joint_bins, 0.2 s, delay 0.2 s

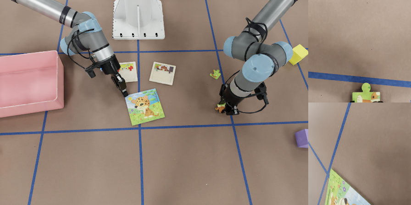R joints 16 -63 82 -34 68 133, 444 -68 18, 60 38 -71, -60 -37 -71, 0. L joints -45 -113 -84 -110 -120 -152, 525 354 21, 0 1 -100, 99 11 0, 38. Camera 849 2 815, -41 6 -91, 6 100 4

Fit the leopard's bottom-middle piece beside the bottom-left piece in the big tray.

128 128 128 128 128 128 0 128 123 122 139 128 167 0
